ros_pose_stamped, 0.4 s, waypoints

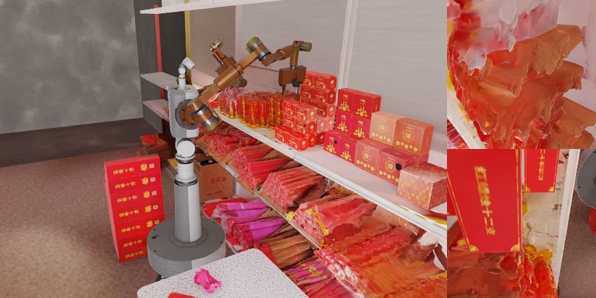R 639 -137 755, 5 21 -98, -98 -19 -8, 84. L 450 425 761, 64 0 -77, 77 -1 64, 84. Base. Camera -181 -2003 1127, 20 92 -34, 98 -22 0
right_pose: {position: {x: 0.6392, y: -0.1369, z: 0.7555}, orientation: {x: -0.769, y: 0.631, z: 0.048, w: 0.094}}
right_gripper: {position: 0.0840}
left_pose: {position: {x: 0.4496, y: 0.4254, z: 0.7606}, orientation: {x: 0.668, y: 0.661, z: 0.242, w: 0.239}}
left_gripper: {position: 0.0840}
base: {forward: 0.0000, left: 0.0000, turn_left: 0.000}

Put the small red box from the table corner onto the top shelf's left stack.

right_pose: {position: {x: 0.6323, y: -0.1379, z: 0.7616}, orientation: {x: -0.769, y: 0.631, z: 0.048, w: 0.094}}
right_gripper: {position: 0.0831}
left_pose: {position: {x: 0.4496, y: 0.4255, z: 0.7606}, orientation: {x: 0.668, y: 0.661, z: 0.242, w: 0.239}}
